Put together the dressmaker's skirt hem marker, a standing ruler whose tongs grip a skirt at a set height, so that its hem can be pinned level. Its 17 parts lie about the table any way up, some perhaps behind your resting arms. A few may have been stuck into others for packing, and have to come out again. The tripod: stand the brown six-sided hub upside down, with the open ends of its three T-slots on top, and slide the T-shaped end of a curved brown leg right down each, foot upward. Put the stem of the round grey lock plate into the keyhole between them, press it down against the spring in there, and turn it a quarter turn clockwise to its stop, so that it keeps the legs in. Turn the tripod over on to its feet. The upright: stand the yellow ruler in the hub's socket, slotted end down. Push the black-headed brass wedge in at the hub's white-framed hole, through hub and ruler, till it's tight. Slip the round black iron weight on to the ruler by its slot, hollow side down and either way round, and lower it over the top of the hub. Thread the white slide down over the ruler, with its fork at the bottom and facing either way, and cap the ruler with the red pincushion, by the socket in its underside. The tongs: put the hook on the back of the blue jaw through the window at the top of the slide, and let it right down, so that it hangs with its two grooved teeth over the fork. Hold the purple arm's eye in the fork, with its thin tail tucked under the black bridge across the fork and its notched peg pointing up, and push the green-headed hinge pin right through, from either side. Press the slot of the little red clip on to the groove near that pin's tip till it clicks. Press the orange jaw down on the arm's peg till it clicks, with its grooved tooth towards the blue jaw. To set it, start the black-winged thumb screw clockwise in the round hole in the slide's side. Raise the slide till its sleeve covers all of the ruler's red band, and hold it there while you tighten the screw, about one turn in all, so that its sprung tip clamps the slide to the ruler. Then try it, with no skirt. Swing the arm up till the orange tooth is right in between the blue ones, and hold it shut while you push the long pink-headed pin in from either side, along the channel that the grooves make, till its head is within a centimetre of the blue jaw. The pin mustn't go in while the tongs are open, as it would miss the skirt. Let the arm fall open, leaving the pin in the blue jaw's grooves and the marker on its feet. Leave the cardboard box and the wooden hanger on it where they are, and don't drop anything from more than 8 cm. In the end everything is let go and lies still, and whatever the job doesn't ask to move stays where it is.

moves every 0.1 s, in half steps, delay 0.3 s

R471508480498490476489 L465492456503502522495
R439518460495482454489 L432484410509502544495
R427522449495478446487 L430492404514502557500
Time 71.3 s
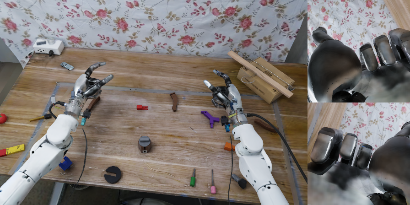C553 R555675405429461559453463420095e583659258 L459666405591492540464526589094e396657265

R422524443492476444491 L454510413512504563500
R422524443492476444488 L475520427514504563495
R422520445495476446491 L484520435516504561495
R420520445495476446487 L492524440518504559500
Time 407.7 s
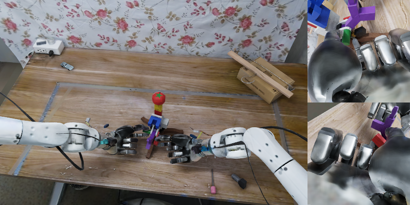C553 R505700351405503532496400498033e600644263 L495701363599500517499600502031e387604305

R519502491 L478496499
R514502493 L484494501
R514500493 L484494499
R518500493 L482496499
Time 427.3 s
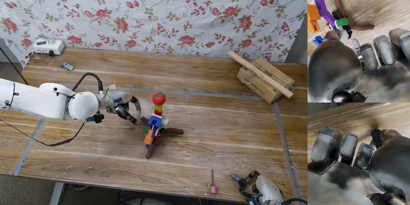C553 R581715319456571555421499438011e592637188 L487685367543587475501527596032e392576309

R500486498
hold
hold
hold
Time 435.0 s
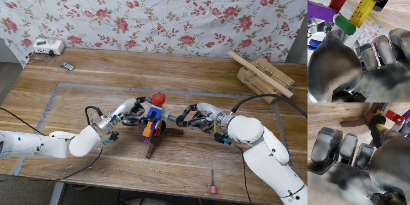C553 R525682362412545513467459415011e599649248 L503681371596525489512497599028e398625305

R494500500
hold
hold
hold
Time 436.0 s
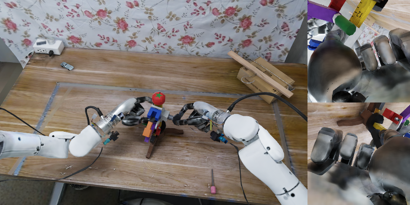C553 R522682364412545513467459415011e598650250 L503681371596525489512497599028e398625305

hold
hold
R496500502486500505493
R492500504471500510493
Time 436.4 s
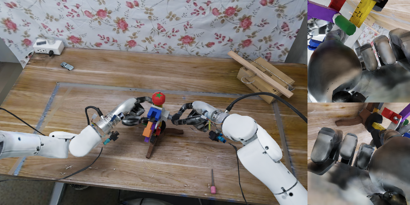C553 R521682364411544513467459415011e598650252 L503681371596525489512497599028e398625305

R494498504453498517493
R494496504443498522493
R496494506441498524493
R497494508441498524493
R497494508439500524493
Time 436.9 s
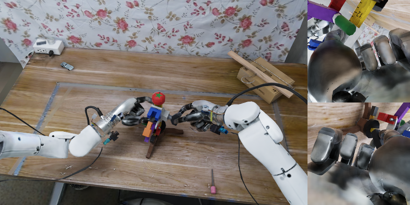C553 R521682364407538502472436428011e596648262 L503681371596525489512497599027e398625305

R497494508439500522493
R497496508439498522493
R497496508439498524493e464424596
R498496506439500524493e444422598
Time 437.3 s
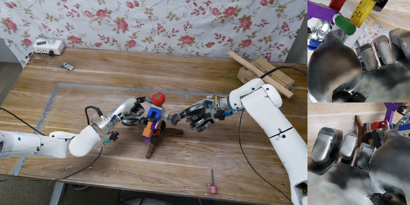C553 R520682364402519489487408462011e593639280 L503681371596525489512497599027e398625305

R502498506441498520493
R500498506465498510493
R506498508484498501493e461446545
R506496508494498496493 L504496502
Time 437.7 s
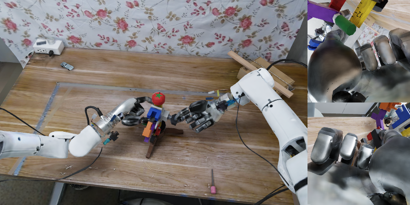C553 R520682364401492485507401508011e584625299 L503682371596526489512497599027e398625305

R504496504 L504496500
Re504504496 L502498498
Re506508494
Re506508494
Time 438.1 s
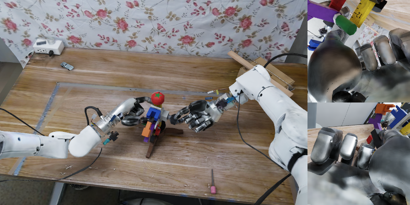C553 R520682365402490485507401516011e578617307 L503682372596525489512497599027e398625305

Re506508494
R504498498500500500529
R510498495500500500529
R510498497500500500517
R508500499
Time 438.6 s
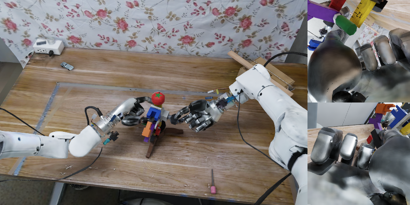C553 R520682365402490485507401515015e578616307 L503682371596525489512497599027e398625305

R525500490
R545502481
R557496480520502495500
R555488480537504490500
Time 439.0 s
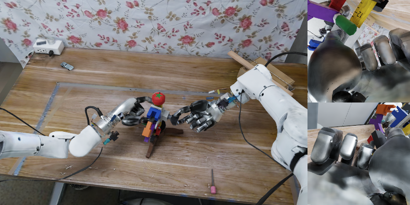C553 R522681364402490484508401515033e581616305 L503681371596525489512497599027e398625305

R551474481549504487500e628466398
R543474479555504486500e607466391
R541474479561502484500
R541474477563502482500
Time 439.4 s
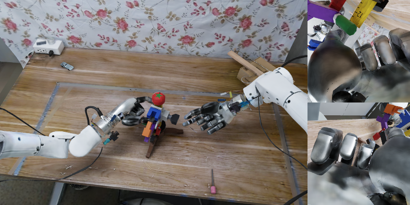C553 R532680362401500486501400492033e599612291 L503681371596525489512497599027e398625305

R537476476565504482500
R533480476567504482500
R526488472567504482500
R518490473565504482500
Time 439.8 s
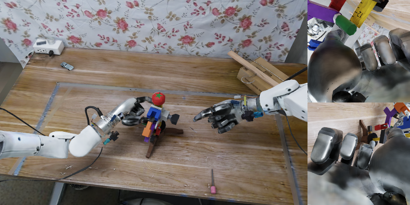C553 R539674360402516492490412453033e615607272 L503681371596525489512497599027e398625305

R514498471579506479500e499542358
R516498467596508472500e498540342
R510492461614510467500e491566324
R501484456630510464500e482586317
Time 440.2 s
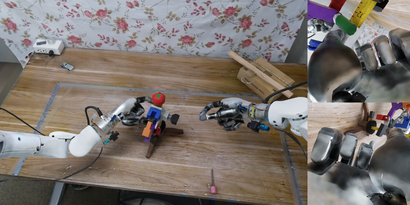C553 R543671360403525501482434427033e620605255 L503681371596525489512497599027e398625305

R491478450642512463500e474604317
R492474444648514465500e463618326
R480476435644512467500e450628349
R465490426629510474500e439630386
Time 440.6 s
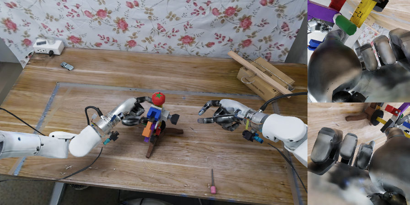C553 R542674361407533512476464410033e618614245 L503681371596525489512497599027e398625305

R448502435613508477500e426632433
R433514450603504479500e414632473
R424522467591502480500e402628508
R427520487583504483500e398616537
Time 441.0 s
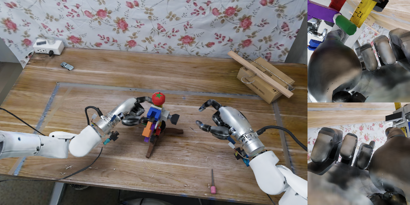C553 R540671358415532542470537412033e612632229 L503681371596525489512497599027e398625305

R458512503544504493500
R491504513510502499500
R504496508
R502498504
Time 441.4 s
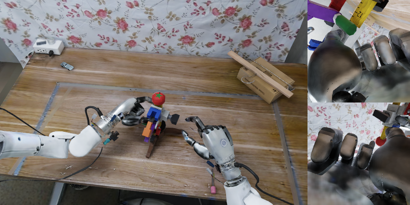C553 R527675351419513558477583449033e597653228 L503681371596525489512497599027e398625305

hold
hold
hold
R497518516500498502500
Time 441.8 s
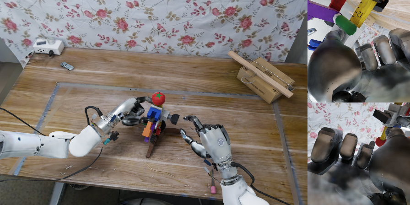C553 R527674353420512558477584451033e594655231 L503681371596525489512497599027e398625305

R494534532500496504500
R491536541
R490528539502498504500e455530541
R492518529e458526527
R496508526
R491502523
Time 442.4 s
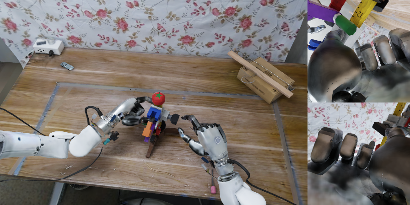C553 R525681358418511556477584451033e590658237 L503681371596525489512497599027e398625305

R487500517
R487500511500498502493e472514506
R489500509500498500493e470516502
R495498512
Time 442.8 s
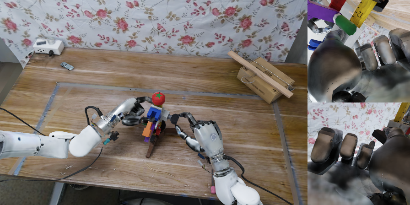C553 R523683362418509556476584451033e584662241 L503681371596525489512497599027e398625305

R497502508
R494500504500502502494
R492496504500502500494
R492498503500500500490
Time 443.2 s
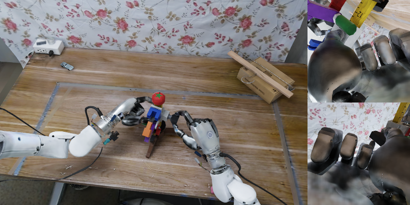C553 R521683364417509555477584451029e581664242 L503681371596525489512497599027e398625305

R494500500500500500492e480510495
R496502500500500500486e480510493
R504500502498502504489
R506502502498502502493
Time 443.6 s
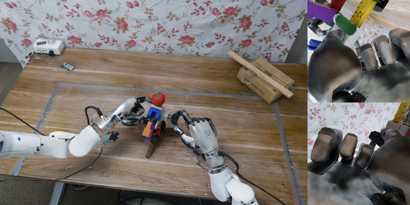C553 R519683364417510556477584451015e579664242 L503681371596525489512497599027e398625305

R504502502500502500493
R504502502500502500493
R504500502
R504500500
